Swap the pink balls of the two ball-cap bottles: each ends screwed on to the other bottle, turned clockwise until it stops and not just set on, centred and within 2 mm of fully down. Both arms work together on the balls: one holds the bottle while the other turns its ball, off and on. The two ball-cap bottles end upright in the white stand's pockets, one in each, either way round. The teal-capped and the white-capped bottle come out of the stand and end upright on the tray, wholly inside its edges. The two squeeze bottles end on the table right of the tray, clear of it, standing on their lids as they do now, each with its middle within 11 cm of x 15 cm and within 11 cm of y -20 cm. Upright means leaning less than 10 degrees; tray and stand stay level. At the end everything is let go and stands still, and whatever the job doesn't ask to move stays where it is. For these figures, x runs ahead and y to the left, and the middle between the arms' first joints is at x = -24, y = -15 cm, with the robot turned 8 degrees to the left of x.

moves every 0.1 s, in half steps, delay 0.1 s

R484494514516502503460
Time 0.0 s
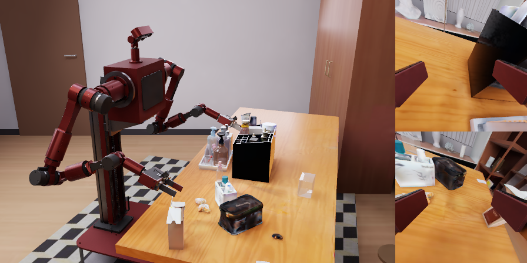C520 R480689593588537469479472406091e341687618 L569689782586538466476471407092e438699824

R467492531534504507460
R451484560540498517481 L497502503
R443474584543492525493
R457468594526480531500
R471468597508468533500
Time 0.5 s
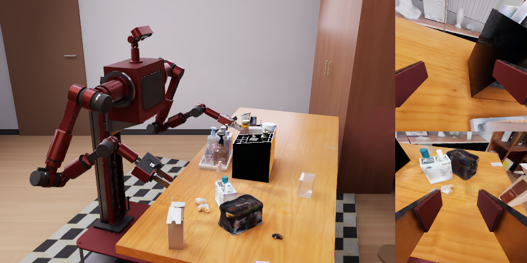C520 R469685608580558487485499401049e347688615 L569689781586538466476471407092e439699824

R485474569502476523500
R491484539500486513500
R495492521500494506500
R501498504e520504503
hold
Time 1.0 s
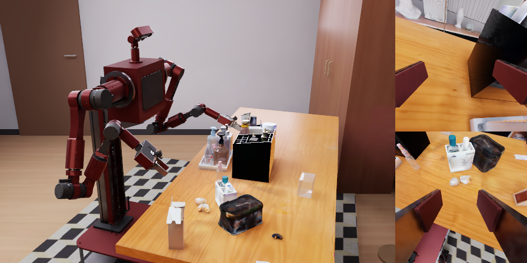C520 R466680621571570500501499400049e375694604 L569689782586538466476471407092e438699824

hold
hold
R505502507504500501500e508502504
R518508521513502502500e524508513
R536514540523504505500e546512526
R554518561531504508500e569516539
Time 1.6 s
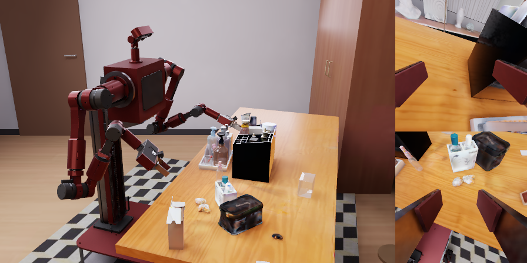C520 R468681624570571504499506400049e379695607 L569689782586538466476471407092e438699824

R569520586536502511500e584516550
R579520612537500514500e596512561
R584516638538498516500e610504569
R584510661533496520500e619494576
R577504678526494525500e629482581
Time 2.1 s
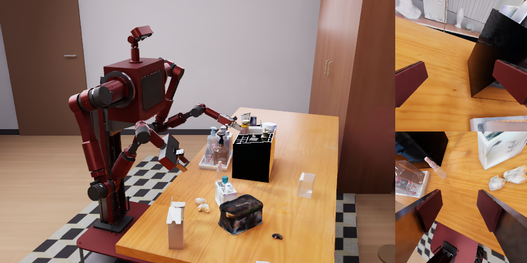C520 R488687654560575528494539408049e404697622 L569689782586538466476471407092e438699824

R565496691518490526500e630468585
R549494695504490524500e625454587
R534494688492492520500e617442590
R519496672482494515500e606434587
R509498650474500509500e594426585
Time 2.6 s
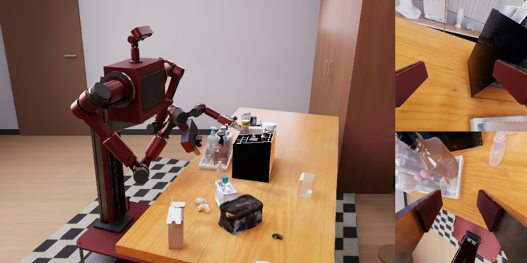C520 R502688704540585535490542410049e436687645 L569689782586538466476471407092e438699824

R504500624468504501500e582422581
R506500598466506493500e566424576
R509500573463510486500e552426573
R512496551465512481500e540432564
R515492535471510479500e529442551
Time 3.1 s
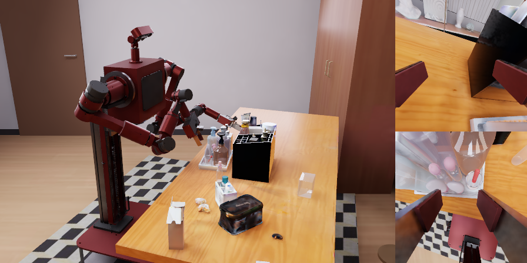C520 R504688731545589505483514402049e455668665 L569689782586538466476471407092e438699824

R515490524478510480500e519454542
R513490512484508485500e511466530
R506494506490504491500e506480517
R501498504e502494506
hold
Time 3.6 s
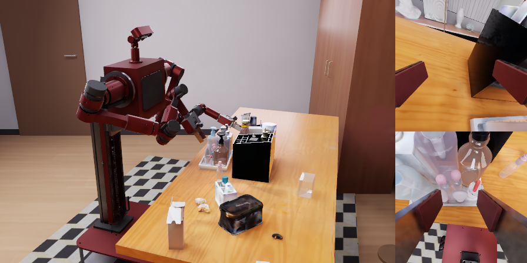C520 R507687736556582487477500403049e460658674 L569689782586538466476471407092e438699824

hold
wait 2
R502508499
R504514499
R506530498e469534503
R509544497e457546505
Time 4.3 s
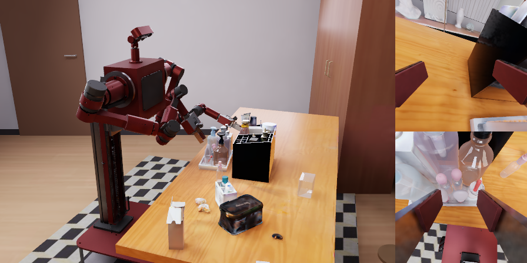C520 R507689736556582487478500403049e459659674 L569689782586538466476471407092e438699824

R508552497
R511552496
R515546495e468530501
R519540495e466530506
R514530497
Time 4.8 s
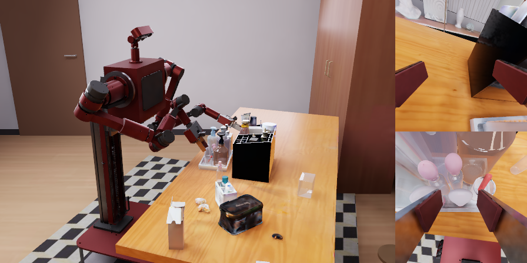C520 R511701735556582487478500403049e451668674 L569689782586538466476471407092e438699824

R509518497
R506508498
Re488508507
R500500500500500500460e486508507
R498500501500500500460
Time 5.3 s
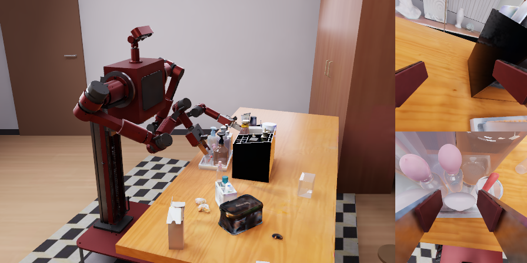C520 R513705734556582487477500403044e448670674 L569689782586538466476471407092e438699824

R498500501500500500461
R500500500500500500461
R500500500500500500461
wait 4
R500488500
R500478500
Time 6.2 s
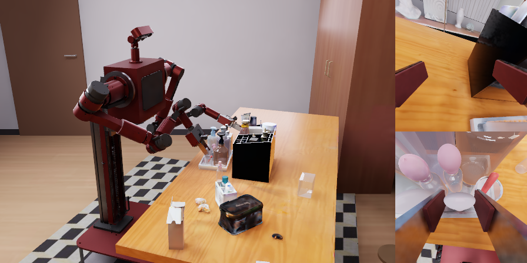C520 R513705734556582487477500403039e447671674 L569689782586538466476471407092e438699824

R496460495
R490446489e496498508
R471452461500494500490e489520481
R452460439502488499490
R463478420500490500490
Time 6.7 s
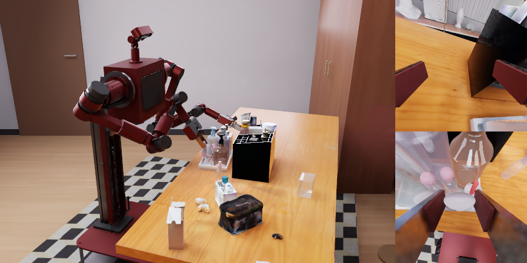C520 R508693729557581489481500402039e447672671 L569689782586538466476471407092e438699824

R478494408500492500490
R492508396500492500490
R504520388500494500490
R506524387500496500490
R505524385500494500490
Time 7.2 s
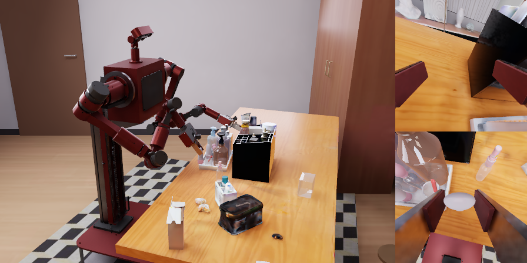C520 R504693702557582494489500401039e446681647 L569689782586538466476471407092e438699824

R507524385500494500490
R507526385498496501490
R506530394498494501490
R505534401
R502542442
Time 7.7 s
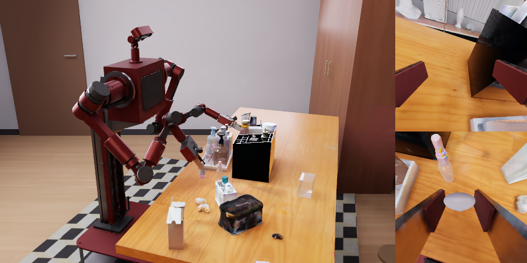C520 R506700673558582497495500400039e438686620 L569689782586538466476471407092e438699824

R500550483
R499536498
R498518501
R500506500
hold
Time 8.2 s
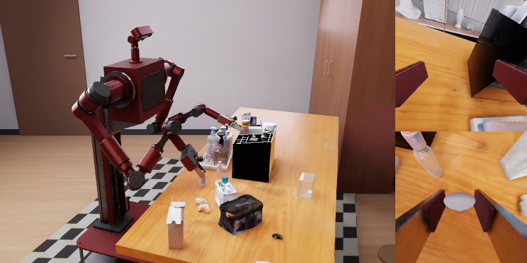C520 R507708668558581497495500400039e431689612 L569689782586538466476471407092e438699824

hold
hold
R499502498500498500514
R499502498500498500511
R500500500500500500505
hold
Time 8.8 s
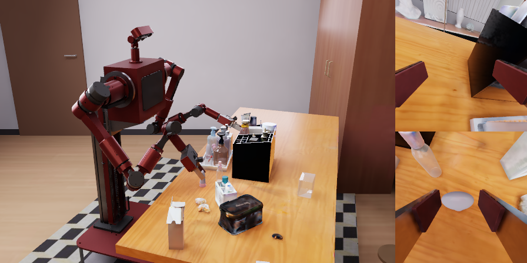C520 R507709668558581497495500400052e431689611 L569689782586538466476471407092e438699824

hold
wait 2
R494482500
R487464500
R482438509500500500477
R476418517500498500478
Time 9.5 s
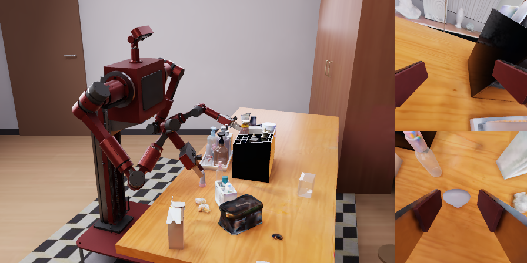C520 R504704668557582497495500400042e433688613 L569689782586538466476471407092e438699824

R490440555502494499494
R505470590502490499500
R509482607500488500500
R511486613500488500500
R512488615500488500500
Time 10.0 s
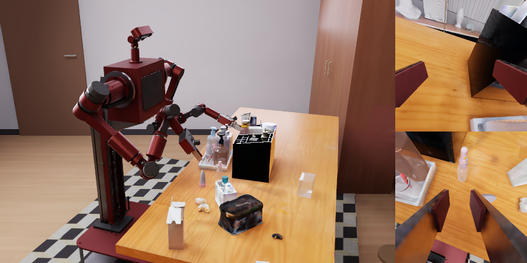C520 R503692688557582502503500400028e445683629 L569689782586538466476471407092e438699824

R512488615500488500500
R513488612500488500500
R513488612502490499500
R525490610502502499500
R538492605499512498500
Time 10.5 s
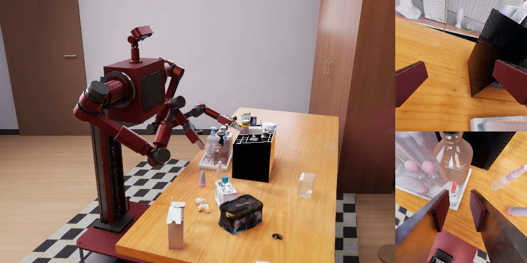C520 R507690718557582506511500401028e451676651 L569689782586538466476471407092e438699824

R541502583499514498500
R541512560500514500500
R530518530500508500500
R519522506
R509514501
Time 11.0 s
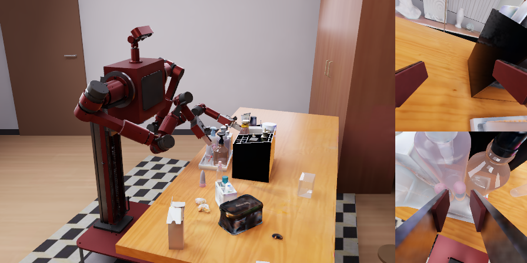C520 R517692734558582501501500400028e452669669 L569689782586538466476471407092e438699824

Re491506505
Re491506505
hold
hold
hold
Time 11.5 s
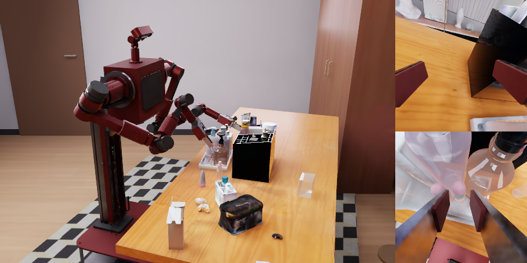C520 R518694734558582500500500400028e451670669 L569689782586538466476471407092e438699824

R509510501
R518522502
R517524500
R515522501
R513518500
R511516500e486508507
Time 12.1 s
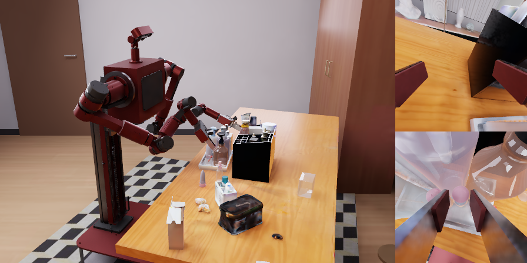C520 R522698735558581501501500400028e451670669 L569689782586538466476471407092e438699824

R509512501e484508510
R504506501
hold
hold
R500500500500500500472
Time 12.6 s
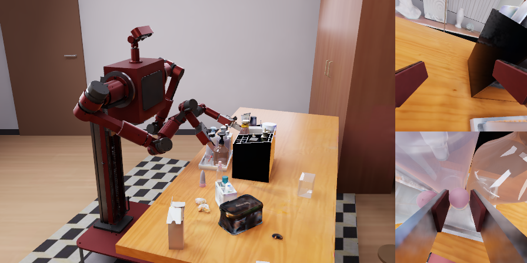C520 R523701734558582500501500400028e449671669 L569689782586538466476471407092e438699824

R500500500500500500472
R500500500500500500478
R500500500500500500478
R500500500500500500478
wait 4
R500490500
R500478500
R491462499
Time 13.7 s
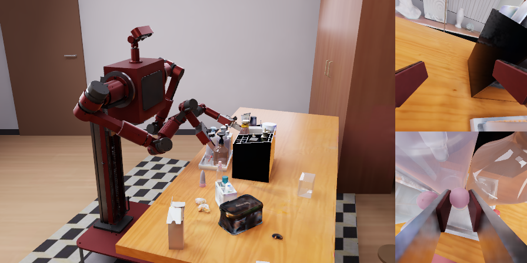C520 R523700734558582500500500400022e449671669 L569689782586538466476471407092e438699824

R485450499
R456456497
R429466492
R428474473500486500490
R436478457500474500490
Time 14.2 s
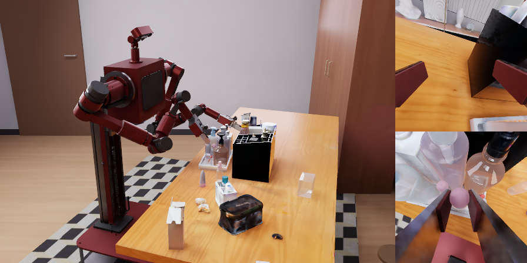C520 R512688733558581502503500400022e449672668 L569689782586538466476471407092e438699824

R446490432500470500490
R451498418500464500490
R455512404500470500490
R453522398500478500490
R453528398499480503490
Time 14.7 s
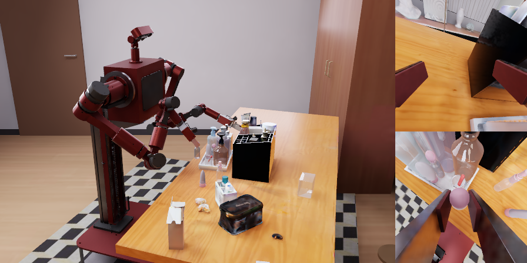C520 R497687713555581519532500405022e445682644 L569689782586538466476471407092e438699824

R453528398501480502490
R453526398500480500490
R452526396498480501490
R455530404500480500490
R457534409500482500490
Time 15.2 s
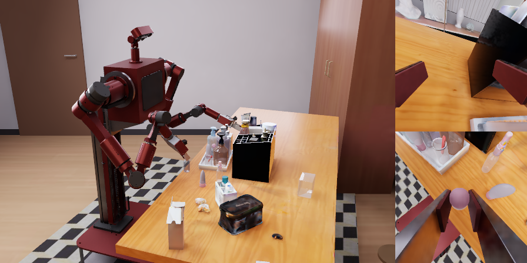C520 R484694686550582529551500414022e431688613 L569689782586538466476471407092e438699824

R474542446500490500490
R494550483
R499536496
R497518499
R500508500
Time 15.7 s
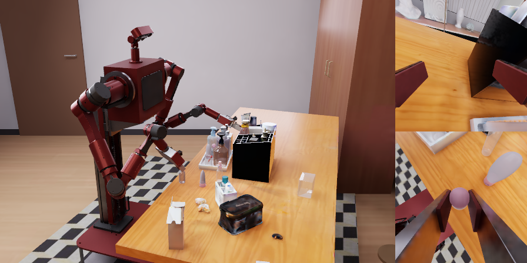C520 R480704677548581533557500418022e416690596 L569689782586538466476471407092e438699824

hold
hold
hold
R500500500498500501514
R498500501500500500508
hold
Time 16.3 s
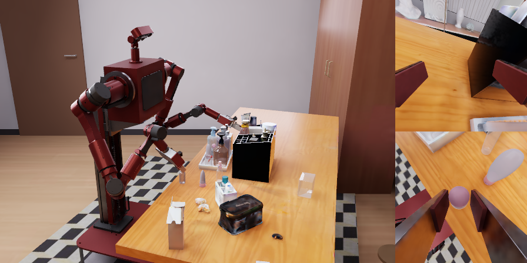C520 R480704677548581533557500418031e415690596 L569689782586538466476471407092e438699824

hold
hold
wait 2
R491474493
R483448487
R501446515500508500500
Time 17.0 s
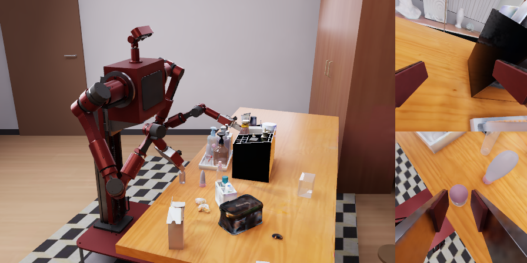C520 R478701675548582533556500417031e418689598 L569689782586538466476471407092e438699824

R520452544500516500500
R542468576500520500500
R560484595500524500500
R564486602499524498500
R564486602499524498500
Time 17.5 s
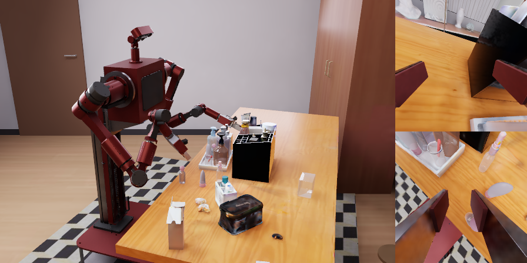C520 R488692691553582523540500408031e436687621 L569689782586538466476471407092e438699824

R563486603502526499500
R563486603502526499500
R556488603500524500500
R553490606500522500500e531452610
R546492611500520500500e522448609
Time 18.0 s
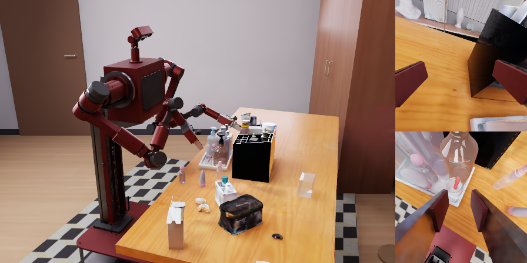C520 R505690718556582509516500401031e447679653 L569689782586538466476471407092e438699824

R539492614499518498500
R535502596499514498500
R534512577500512500500
R527518539500506500500
R519522510
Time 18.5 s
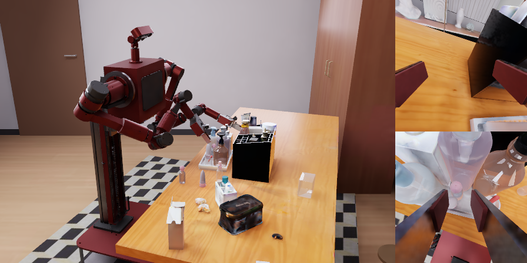C520 R516691743558582501501500400031e449667676 L569689782586538466476471407092e438699824

R509514501
R502504499
hold
hold
R509512501
R519524500
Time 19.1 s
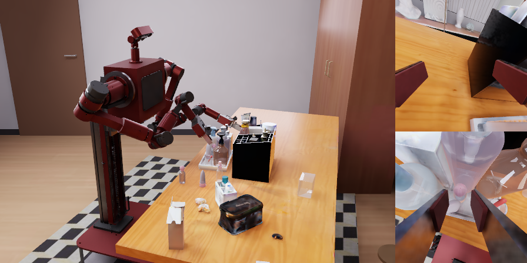C520 R518694744558582501501500400031e449667677 L569689782586538466476471407092e438699824

R521528499
R521528499
R515522499
R509514501e488506507
R504506501e488506509
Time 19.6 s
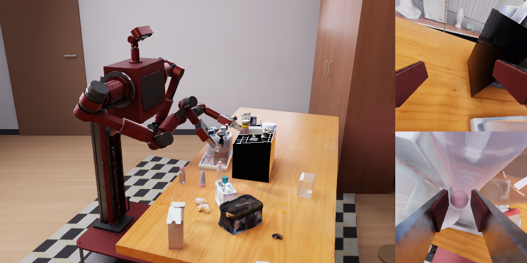C520 R523700743558581501501500400031e449667676 L569689782586538466476471407092e438699824

hold
R500500500500500500469
R500500500500500500469
R500500500500500500477
R500500500500500500477
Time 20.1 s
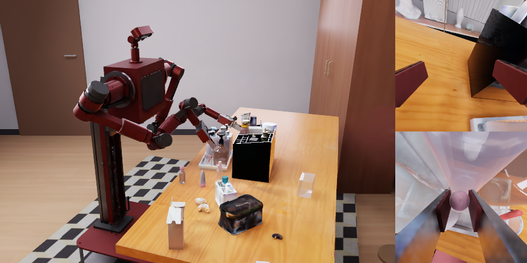C520 R523701743558582500501500400023e448668677 L569689782586538466476471407092e438699824

R500500500500500500477
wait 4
R500490500
R499480498
R496474478
R495472457
R483472457
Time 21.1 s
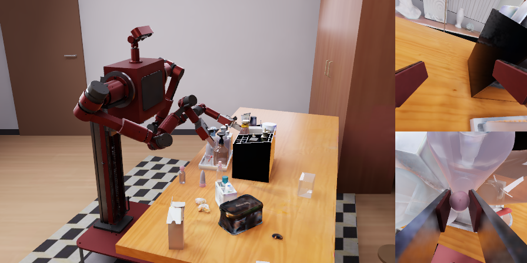C520 R522696741558582501501500400023e448668676 L569689782586538466476471407092e438699824

R472472463
R450468473500498500490
R431466480500494500490
R434474460500480500490
R443482437500466500490
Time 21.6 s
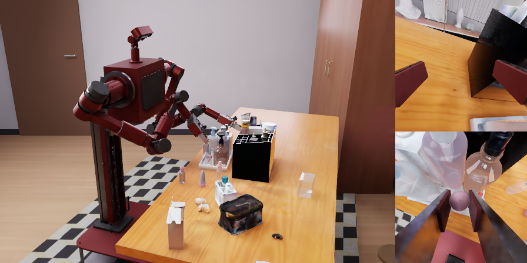C520 R510687732558581504506500400023e448673668 L569689782586538466476471407092e438699824

R459500415500464500490
R469514403500468500490
R476524392501472502490
R477528389501474502490
R478532387500476500490
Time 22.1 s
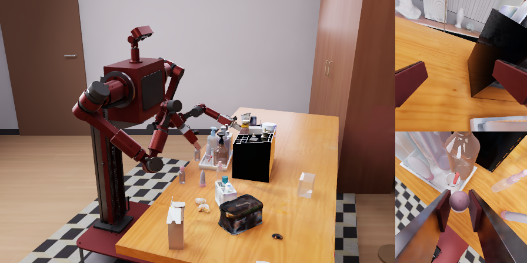C520 R500689708553582522538500407023e444683639 L569689782586538466476471407092e438699824

R479532389500478500490
R482536396498480501490
R482540402498480501490
R489546445500488500490
R498552482
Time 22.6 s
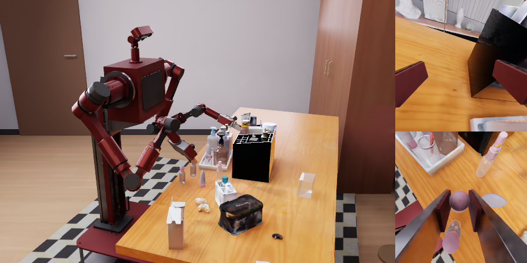C520 R495699682548582532556499417023e430688607 L569689782586538466476471407092e438699824

R499536496
R498518501
R500506500
hold
hold
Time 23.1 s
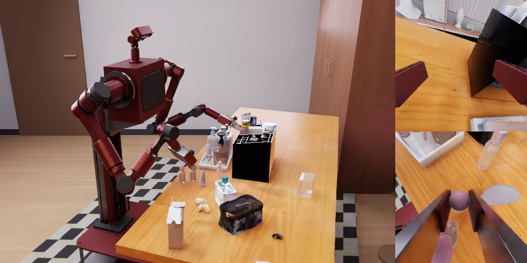C520 R494704681548581533557500418023e424689604 L569689782586538466476471407092e438699824

hold
R500502500500500500514
R500500500500500500512
hold
hold
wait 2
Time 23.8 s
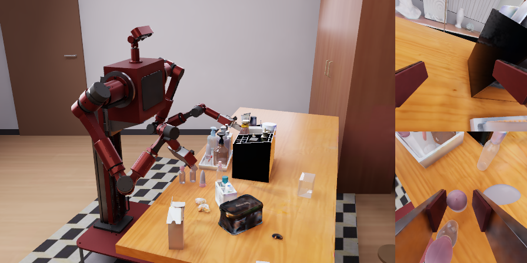C520 R495705681548581533557500418035e425689604 L569689782586538466476471407092e438699824

hold
R491476493
R483452487
R490450514500498500512
R500454542499494503512
R518474579499490503500
R533494603498486501500
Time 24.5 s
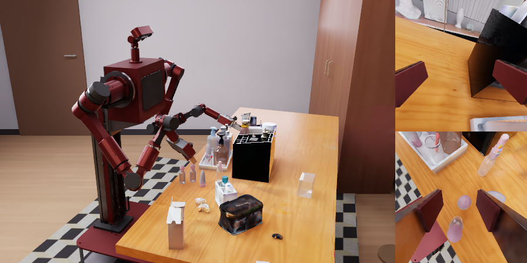C520 R493695686546583533559500419047e433686609 L569689782586538466476471407092e438699824

R536498612497486503500
R536500612497486503500
R534500613498486501500
R534500611497486503500
R534500613497486503500
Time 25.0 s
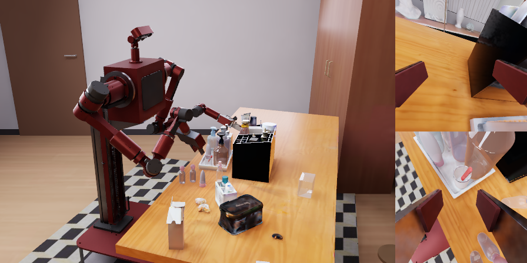C520 R503695715539585536569500427047e448680631 L569689782586538466476471407092e438699824

R536498612499486503500
R531498597499488503500
R525500587498490501500
R517500560498492501500
R510498535
